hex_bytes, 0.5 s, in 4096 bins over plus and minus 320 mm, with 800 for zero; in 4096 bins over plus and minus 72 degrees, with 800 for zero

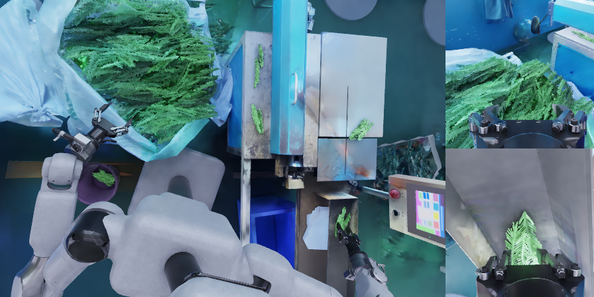R 768 1011 -429, 22 87 45, -94 7 32, 39. L -213 949 96, 45 60 66, 81 3 -58, 88. Camera 1717, 18 98 -5, 98 -18 0

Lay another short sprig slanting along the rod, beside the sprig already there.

6E87F168C8067F480DFFF800800800800800800000
